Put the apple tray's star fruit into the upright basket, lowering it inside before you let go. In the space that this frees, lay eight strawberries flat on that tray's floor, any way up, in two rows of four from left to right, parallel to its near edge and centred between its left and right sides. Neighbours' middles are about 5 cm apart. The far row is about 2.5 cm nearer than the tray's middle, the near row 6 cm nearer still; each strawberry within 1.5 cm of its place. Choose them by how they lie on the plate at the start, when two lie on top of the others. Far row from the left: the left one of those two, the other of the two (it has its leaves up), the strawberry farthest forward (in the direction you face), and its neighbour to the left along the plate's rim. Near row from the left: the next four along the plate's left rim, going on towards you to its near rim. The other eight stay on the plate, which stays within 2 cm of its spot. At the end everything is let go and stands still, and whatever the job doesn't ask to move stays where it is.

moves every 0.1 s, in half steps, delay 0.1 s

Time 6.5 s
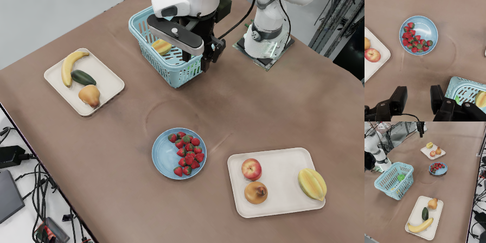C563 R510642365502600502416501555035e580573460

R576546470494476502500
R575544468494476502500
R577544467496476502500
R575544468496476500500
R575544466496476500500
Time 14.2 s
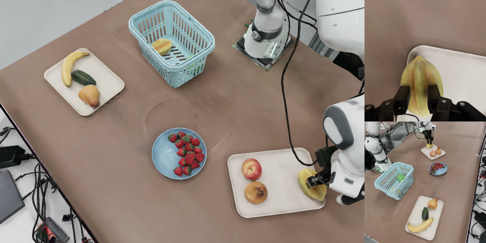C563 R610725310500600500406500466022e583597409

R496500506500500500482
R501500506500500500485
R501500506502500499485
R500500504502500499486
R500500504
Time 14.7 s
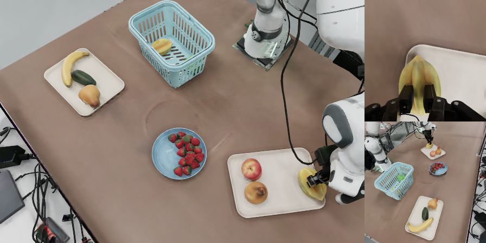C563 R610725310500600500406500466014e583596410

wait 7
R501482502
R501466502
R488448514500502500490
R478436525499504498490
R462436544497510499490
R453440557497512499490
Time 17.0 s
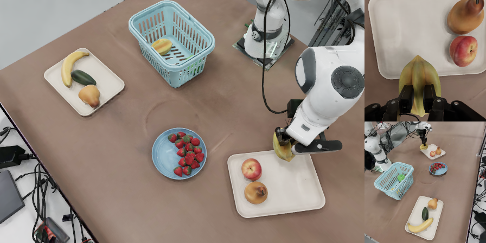C563 R585708340500600504400501493014e583578440

R442452553492514501490
R443450555492514501490
R444450557492514501490
R445450559494514501490
R443448559494512501490
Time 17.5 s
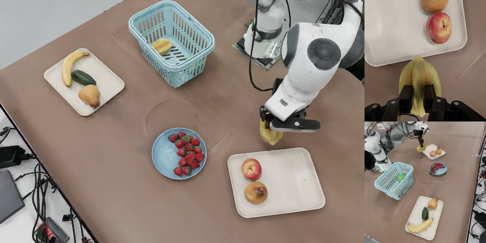C563 R573702352500600503400500506014e586574454

R443446559494512501490
R442446558494514501490
R442446558494514501490
R444448557496514502490
R444448557496512502490
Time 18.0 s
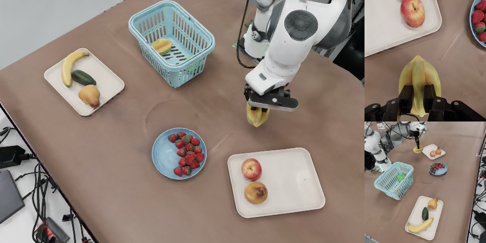C563 R562695365501600502402500519014e590573467

R443448555496512502490
R441448556494512501490
R439448555494514501490
R437448557494514502490
R437448557494514502490
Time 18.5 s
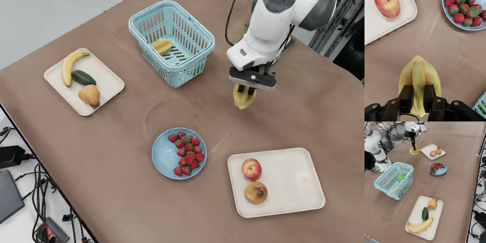C563 R551689378501600502405501531014e595574478

R435448556495512504490
R431450558495512504490
R428452559498512505490
R425454563499512507490
R423456564499512507490
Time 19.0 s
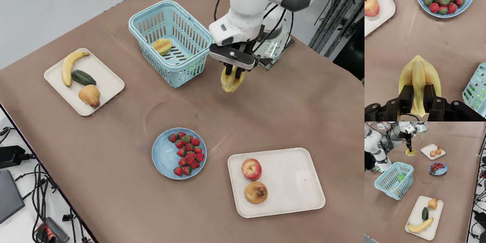C563 R541683391503600501410503543014e600576487

R423456564499512507490
R421458564499512507490
R422458566499512507490
R420460567501512506490
R420464567501514506490
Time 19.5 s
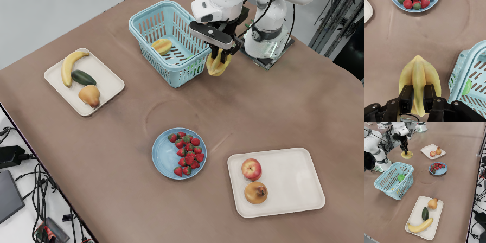C563 R530679404503600500415503553014e604578491

R418466568501514506490
R416466569501514508490
R414466569501512508490
R413468570503512507490
R411468571502512506490
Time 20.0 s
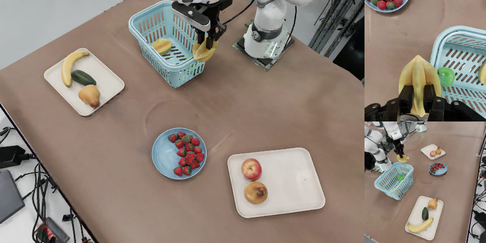C563 R519677417503600499423503563014e607579492

R409470572502514506490
R407472572502514506490
R405476573504514505490
R405480569506512504490
R421482549506508504490
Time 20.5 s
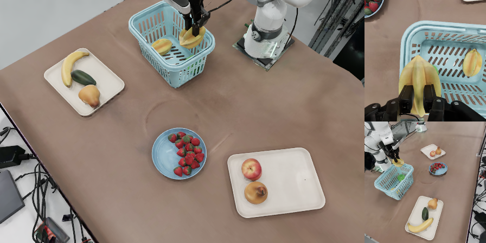C563 R508676431502600497431503572014e608579491

R423484544506506504490
R426486540507506506490
R426484540507504506490
R429484537505504507490
R431484532505502507490
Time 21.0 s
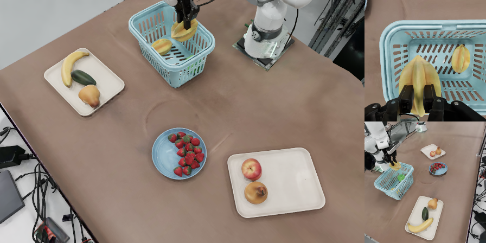C563 R501676438503600498437504577014e605577489

R436484528505500507490
R437486525506498508490
R439486524506498508490
R440486523506498508490
R440484523504498509490
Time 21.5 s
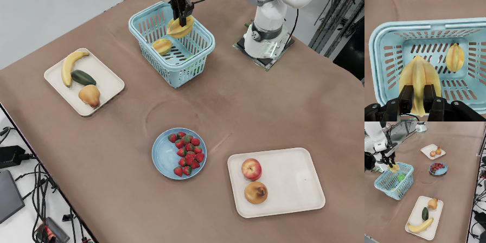C563 R498677442504600498439504579014e603577487

R441484521504498509490
R446484517504496509490
R449484513506496508490
R452484510506496508490
R452482510506496508490
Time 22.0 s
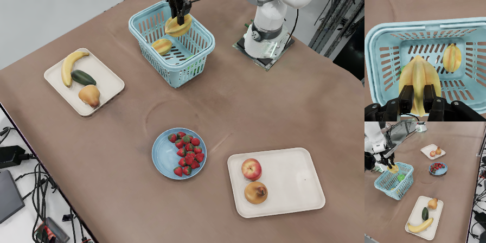C563 R496677444504600498440504580014e602576487

R454482509506496508490
R454482509506496508490
R461486506505496507490
R474492505
R486496502
R496500502
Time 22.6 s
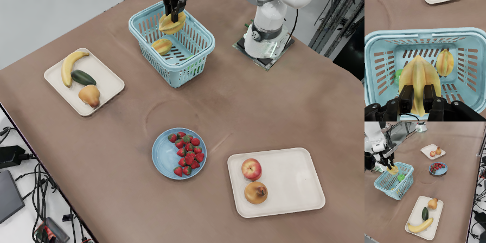C563 R491675445500600500439500579014e600576485

hold
R504500498
R504498498
R504498498
R504498498
R504498498
R504498498
R504498500
R504498500
R504500500
R504500500
R504502500
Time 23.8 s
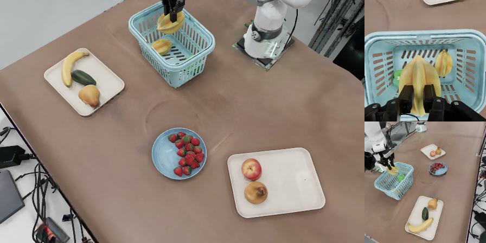C563 R490675445500600500438500579014e599575485

R504502500
R504504500
R504502500
hold
hold
hold
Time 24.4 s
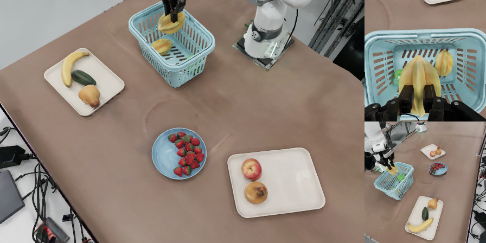C563 R491675445500600500438500579014e600575485

R499524498
R498548496
R498572494500502500490
R496586495
R493592499
R491594499
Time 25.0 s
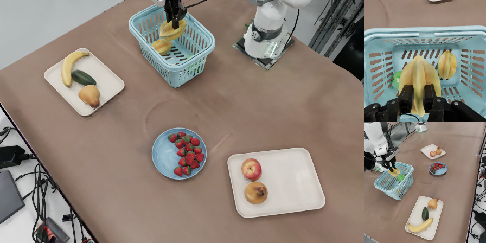C563 R492684444499600500438500578014e598575484

R490594502
R489594505
R489594505
R489594505
R490594502
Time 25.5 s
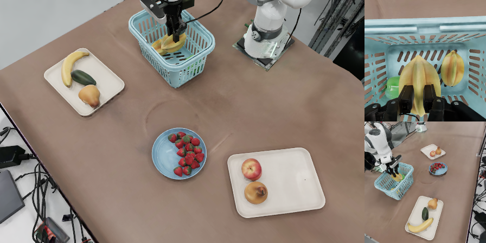C563 R492700444499600500439500579014e591573479

R490592502
R489570500
R491562499
R489554496
R491550495
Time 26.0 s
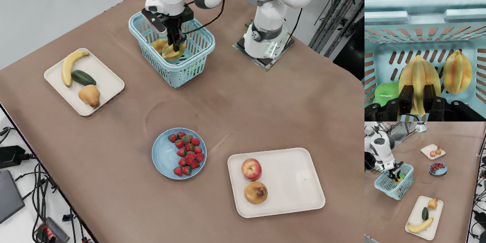C563 R492713445499600501439498579014e582573474

R493546494
R493534494
R493530494
R493526494
R493528494
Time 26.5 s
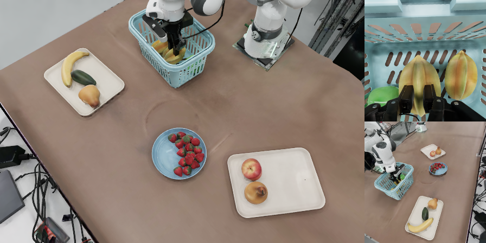C563 R491719445499600501439498579014e577573471

R493528494
R493530494
R493528494
R494522496
R494518496
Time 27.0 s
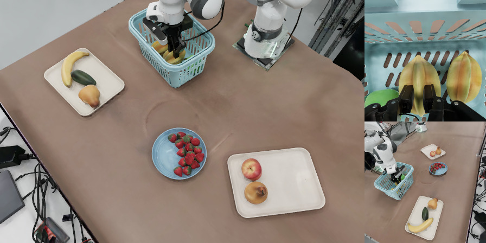C563 R491723445499600501439499579014e574574469

R494512496
R494510496
R494508496
R494508496
R494508496
